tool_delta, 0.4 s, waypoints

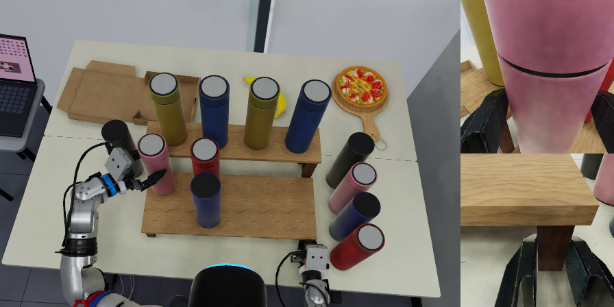R 227 1006 258, 3 29 96, 100 0 -4, 20. L -159 803 385, 76 22 61, 63 -2 -78, 63. Camera 1029, 2 89 45, 100 -2 0

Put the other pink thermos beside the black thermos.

R500500500500500500480 L507501499499503502459
